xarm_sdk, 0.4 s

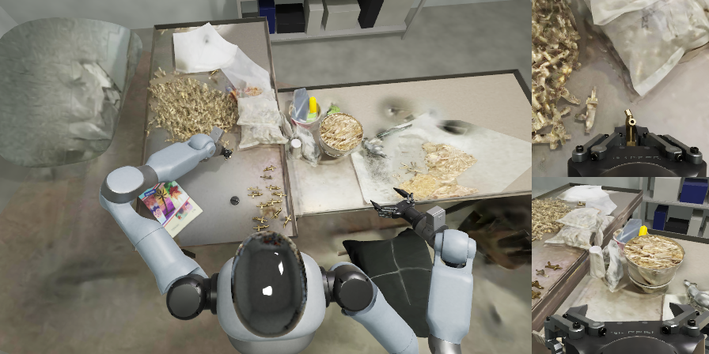R 305 -441 260, 75 33 -58, 41 -91 1, 103. L 626 158 47, 35 -24 -91, -57 -82 0, 13. Camera 17 -1 1219, 37 -1 -93, -5 -100 -1
right.set_servo_cartesian([304.5, -440.8, 259.9, 179.2, -54.6, 24.7])
right.set_gripper_position(850)
left.set_servo_cartesian([625.5, 158.1, 46.9, -179.8, -25.2, -35.0])
left.set_gripper_position(104)

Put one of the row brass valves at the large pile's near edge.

left.set_servo_cartesian([627.7, 160.9, 20.4, -179.8, -25.2, -34.8])
left.set_gripper_position(0)
